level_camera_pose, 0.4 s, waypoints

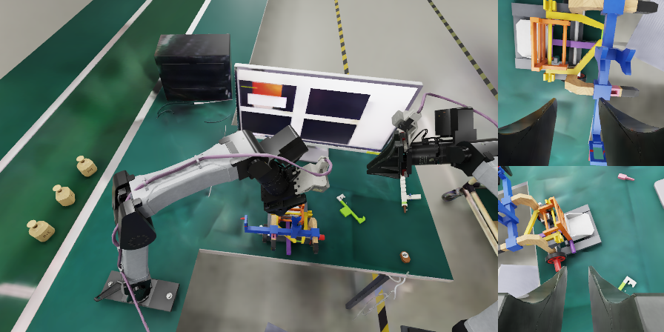R 326 589 446, -89 38 24, 34 23 91, 21. L 84 635 357, 51 86 0, 1 0 -100, 41. Camera 869, 0 79 61, 100 0 0
R581647362411538524534523591021 L521659339551586500501500400041

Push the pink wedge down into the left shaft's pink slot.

L511676371559578522534501406041
